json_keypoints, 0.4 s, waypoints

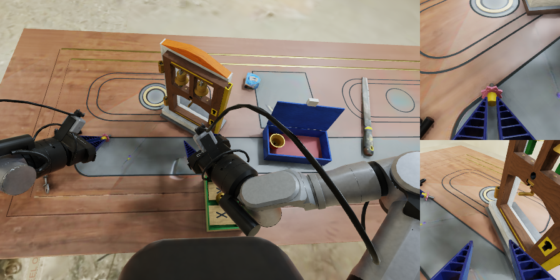R 435 -25 124, 76 52 -39, 60 -79 13, 49. L 478 268 25, 62 -46 -64, -60 -80 0, 13. Camera 141 -7 723, 43 -10 -90, -5 -99 9
{"right": {"points": [343.7, -86.7, 171.3, 414.4, 2.3, 119.7, 455.7, -52.0, 128.4]}, "left": {"points": [404.1, 322.9, 101.4, 468.4, 254.5, 24.9, 488.1, 281.1, 24.9]}}

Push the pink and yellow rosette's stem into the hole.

{"right": {"points": [343.6, -86.5, 171.1, 414.0, 2.8, 119.4, 455.8, -52.2, 128.1]}, "left": {"points": [401.8, 307.1, 134.7, 473.1, 242.1, 62.7, 484.7, 258.4, 62.2]}}
